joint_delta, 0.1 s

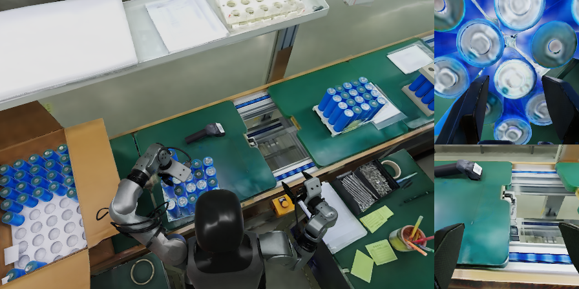R joints -8 -20 -58 -36 6 53 79, 238 -275 156, 88 38 -28, 38 -92 -3, 82. L joints -128 73 -116 7 -39 -9 -83, 268 154 154, -16 -21 -97, -83 55 2, 48. Camera -89 18 1059, 48 -2 -88, -7 -100 -1

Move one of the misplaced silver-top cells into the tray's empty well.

L511501492479509511530499
